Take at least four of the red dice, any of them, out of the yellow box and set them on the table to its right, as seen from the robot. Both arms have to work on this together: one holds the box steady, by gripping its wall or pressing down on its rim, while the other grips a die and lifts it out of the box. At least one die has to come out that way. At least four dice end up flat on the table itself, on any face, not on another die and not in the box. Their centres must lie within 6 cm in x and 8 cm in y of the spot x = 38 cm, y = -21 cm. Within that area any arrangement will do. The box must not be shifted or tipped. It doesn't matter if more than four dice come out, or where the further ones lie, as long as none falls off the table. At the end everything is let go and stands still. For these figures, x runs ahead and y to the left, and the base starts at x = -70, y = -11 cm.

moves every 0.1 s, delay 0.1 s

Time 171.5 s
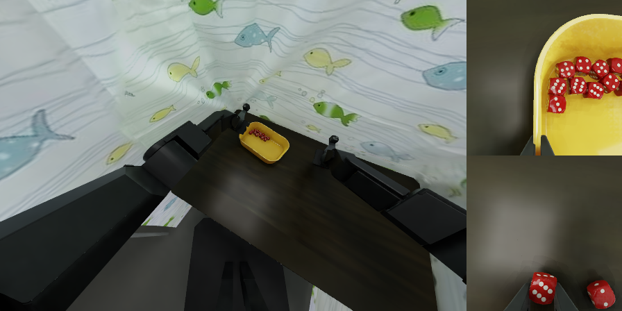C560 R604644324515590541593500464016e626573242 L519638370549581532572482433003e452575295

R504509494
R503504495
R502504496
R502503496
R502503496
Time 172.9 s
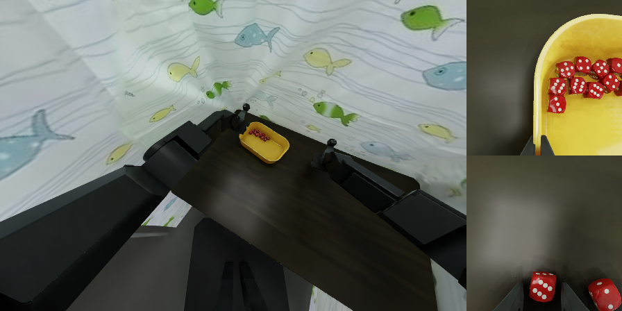C560 R605647322516591539593500463025e626574241 L519638370549581532572482433003e452575295

R484453507501494500500
R478443516501491499500
R460454534502487499494
R448467546502485500494
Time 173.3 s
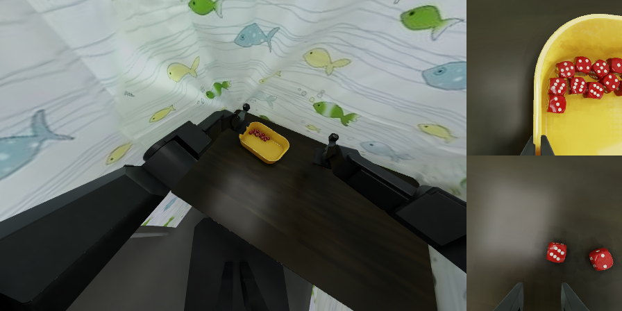C560 R599635323514593535595498468024e627571245 L519638370549581532572482433003e452575295

R441486545499484501489
R438497543497484501492
R445500540497485499492
R449497543498486499500
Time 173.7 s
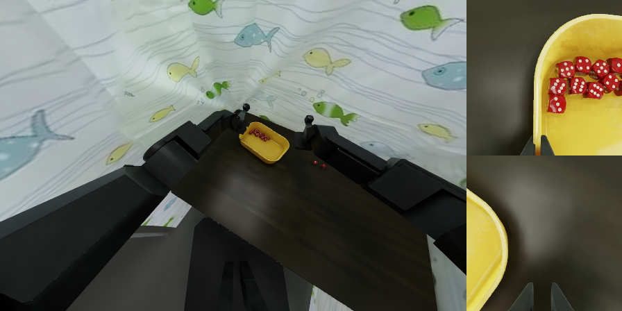C560 R576629339503594534600500490010e618571264 L519638370549581532572482433003e452575295

R449500540497487499500
R448502538497488499500
R457510531498490498500
R467516526498492498500
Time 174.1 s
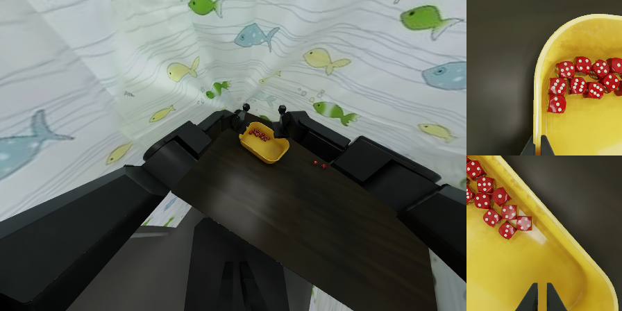C560 R556629352497595531600501508006e605571279 L519638370549581532572482433003e452575295

R485520516498497498500
R497518511
R502510505
R501503502
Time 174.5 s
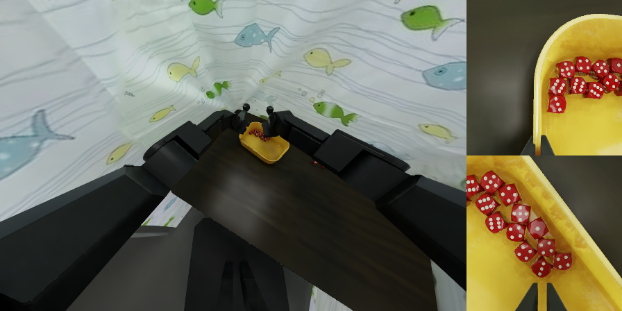C560 R547636359495596529599500515006e595572286 L519638370549581532572482433003e452575295

R498498501
R497498501
R497498501
R497497502
R497497502
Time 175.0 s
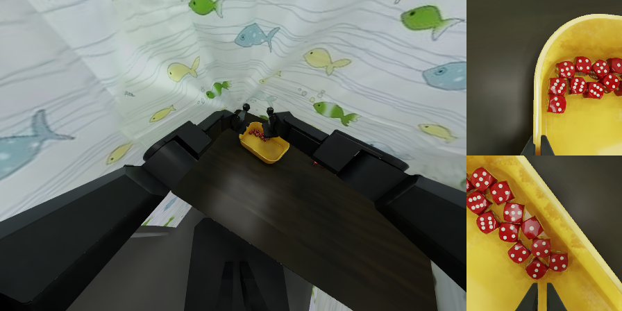C560 R548638359497596528599499515006e594572286 L519638370549581532572482433003e452575295

R499497502
R500498501
hold
hold
R498505501500499500494
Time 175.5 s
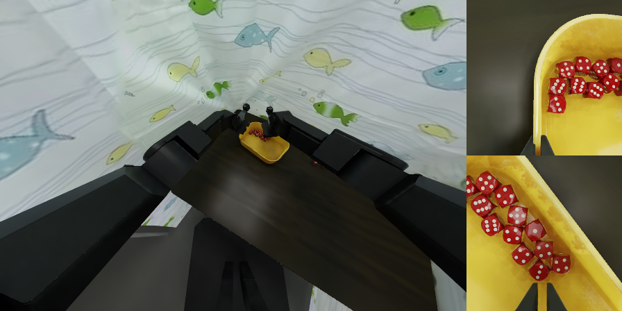C560 R547637359496596528599499515006e594572287 L519638370549581532572482433003e452575295

R497511502500499500494
R498515502
R499515502
R502514501
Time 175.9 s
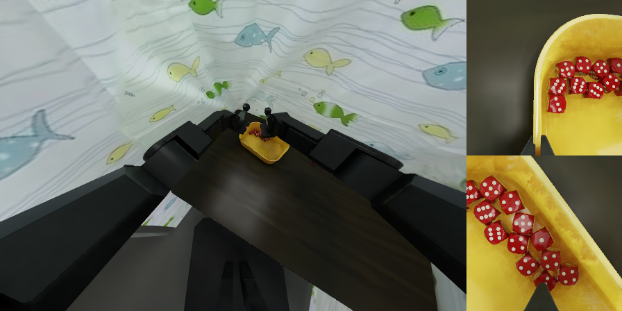C560 R545640361496596529599500516000e592573287 L519638370549581532572482433003e452575295

R503513501
R502511500
R501509500
R501506497
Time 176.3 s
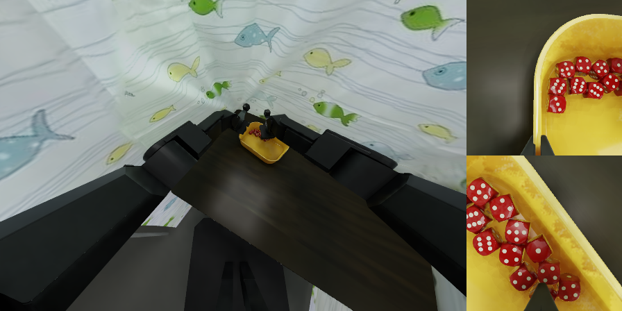C560 R546644362496596529599499516000e590573288 L519638370549581532572482433003e452575295

R503504495
R501504490
R499503486
R496501486
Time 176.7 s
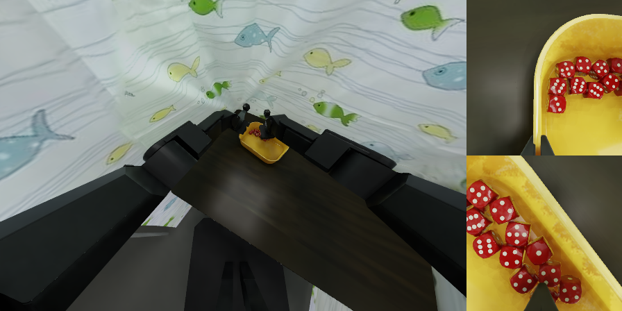C560 R546644362496596529599499515000e589573288 L519638370549581532572482433003e452575295

R498504483
R505499488
R508492494
R513491495503493499532
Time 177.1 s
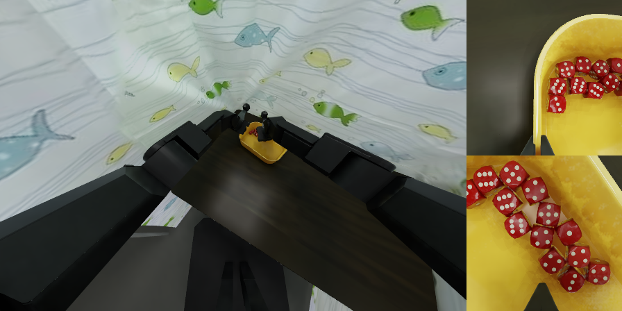C560 R541643358494596529599501516000e590575286 L519638370549581532572482433003e452575295

R514492494506485501532
R520492490508481501524
R522494486507480501505
R518497484505483500500
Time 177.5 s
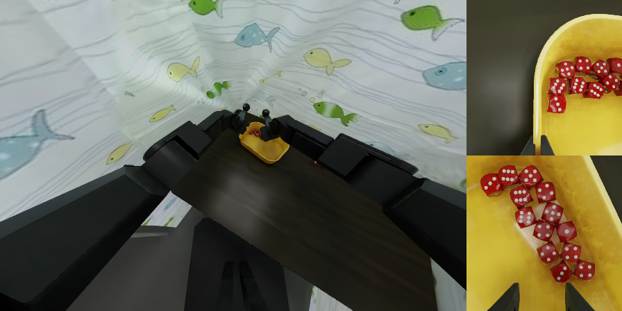C560 R544638357485592535592501538030e599572283 L519638370549581532572482433003e452575295

R515498487504487500500
R504503491502493500500
R501510495
R498511496
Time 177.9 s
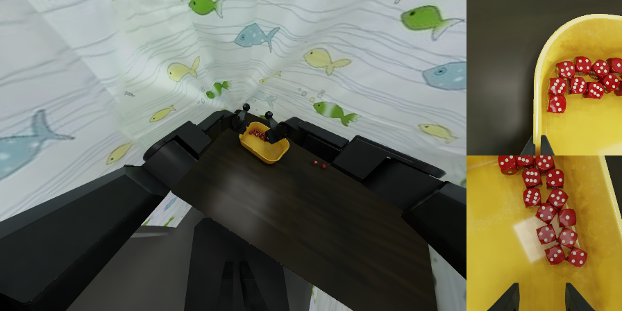C560 R546636354478590537585500552030e606569281 L519638370549581532572482433003e452575295

R498512496
R498510496
R501509495
R503507495
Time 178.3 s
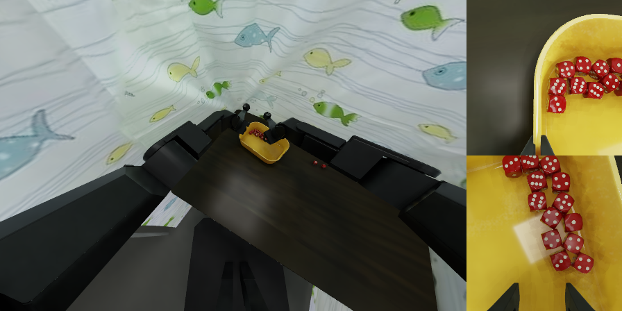C560 R545637355478590537585500553030e605570281 L519638370549581532572482433003e452575295

R504507495
R504507496
R504507495
R503506496
R502503499
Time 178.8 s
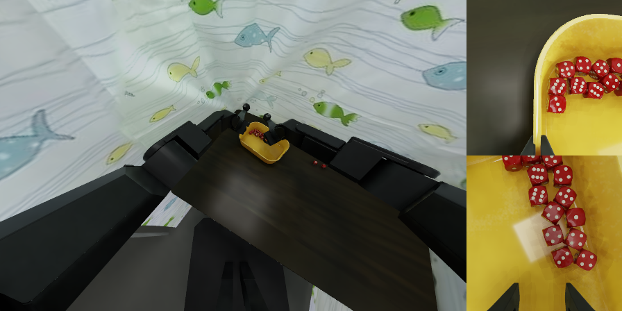C560 R545639353478591536585499553030e605570281 L519638370549581532572482433003e452575295

hold
hold
hold
hold
R502496504498508499475
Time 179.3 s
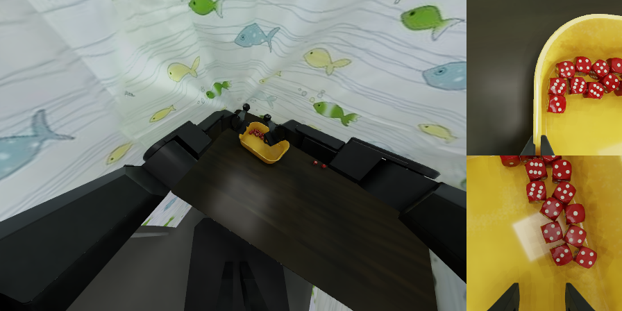C560 R546640353479591536585499552030e604571280 L519638370549581532572482433003e452575295

R504493507495515498475
R497487511494518500487
R495484514494521500505
R496486513495517501505
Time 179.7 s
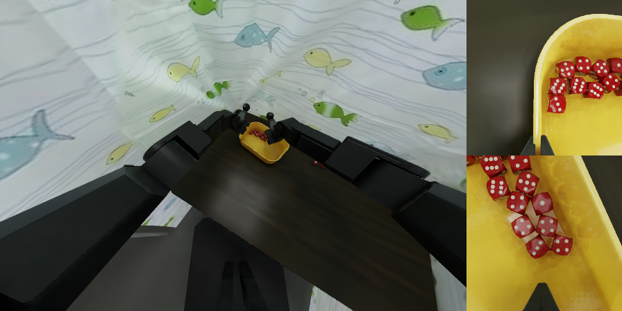C560 R549640354492594532595498531000e601572282 L519638370549581532572482433003e452575295

R498484516497512501505
R498492513499508501505
R493501509501503501505
R491504503500500501505
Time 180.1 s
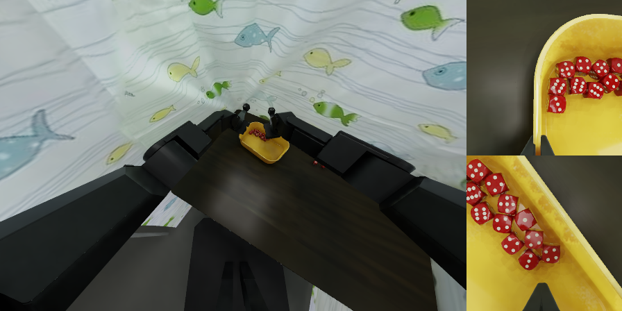C560 R549637358497596529599498516000e596572285 L519638370549581532572482433003e452575295

R492503502499500501505
R497500503500500501505
R497499502500500501505
R497497501500500501505
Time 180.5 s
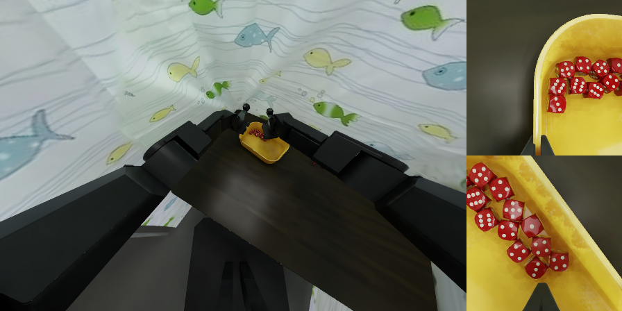C560 R548639358497596528599499516000e594573286 L519638370549581532572482433003e452575295

R497497501500500501505
R497497502500500501505
R497497502500500501505
R497498501500500501505
R497498501500500501505
R498498501500500500505
R499498501500500500505
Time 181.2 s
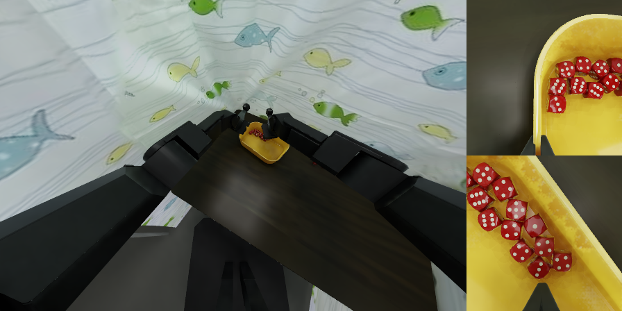C560 R547639358496596528599499516000e594573286 L519638370549581532572482433003e452575295

R499498502501500500505
R500498502501500500505
R500498501500500500505
R500498501500500500505
R500499501500500500505
R500500500500500500505
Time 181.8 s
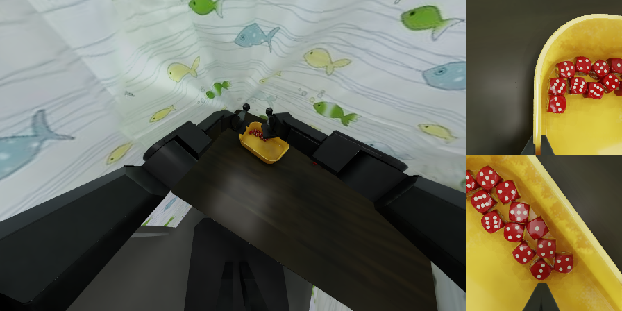C560 R547638359496596529599499516000e594573286 L519638370549581532572482433003e452575295

R500500500500500500505
R500500499500500500505
R499503502
R498506505
R498510506
R499511505
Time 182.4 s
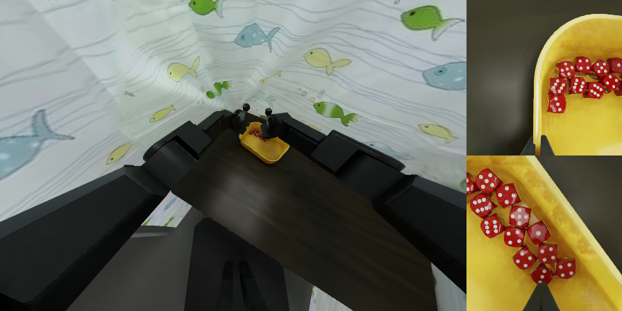C560 R546640360496596529599499516000e593573287 L519638370549581532572482433003e452575295

R502511503
R503511502
R502508502
R500506501
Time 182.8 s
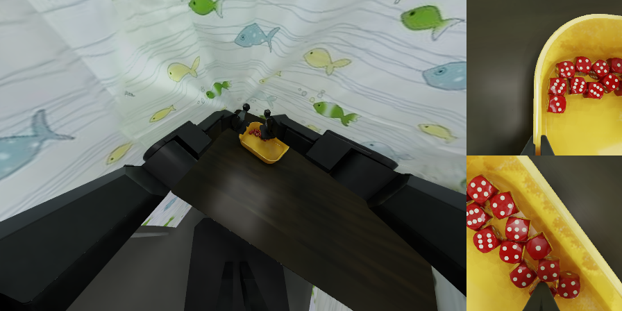C560 R546644361496596529599499516000e590574287 L519638370549581532572482433003e452575295

R501504499
R503504495
R501504490
R498502487
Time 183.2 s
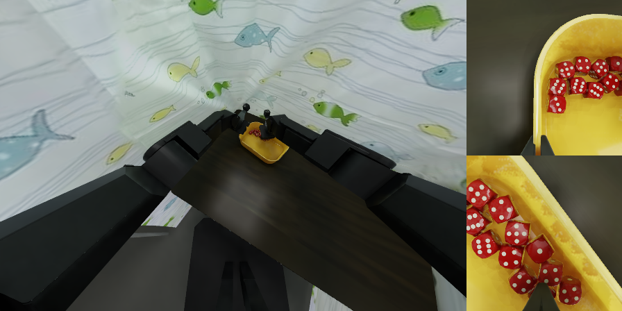C560 R546644362496596529599499516000e589574288 L519638370549581532572482433003e452575295

R496500486
R496503484
R503498489
R507492493
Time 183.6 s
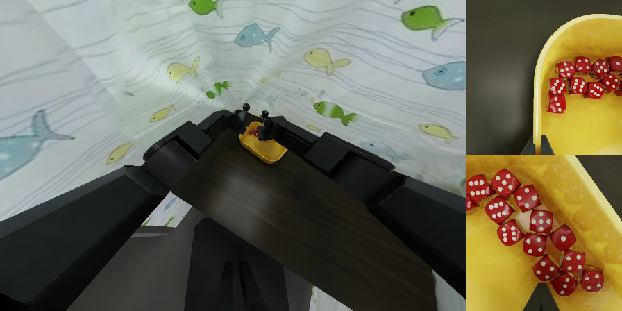C560 R542643359495595530599501516000e589575287 L519638370549581532572482433003e452575295

R511490494503493499532
R514491493506485501532
R519492489508480501519
R522495484507479500500
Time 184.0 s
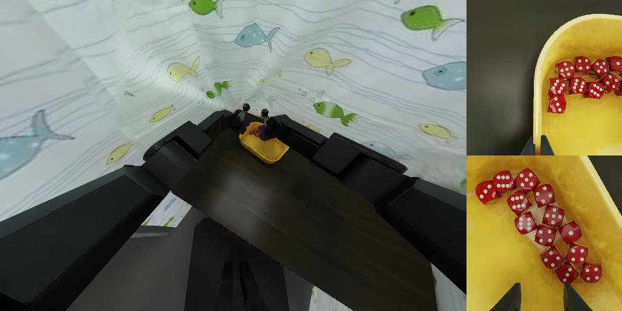C560 R542638358488593533595502530029e596573284 L519638370549581532572482433003e452575295

R518498483505483500500
R513498486504487500500
R503503490502492500500
R498510493
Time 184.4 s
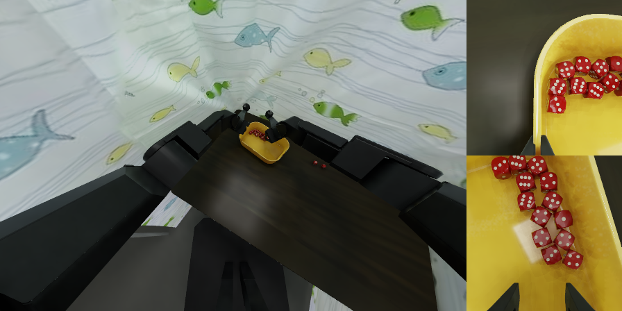C560 R547636355478590537586500550030e605570280 L519638370549581532572482433003e452575295

R497512494
R498512495
R498510494
R499508494
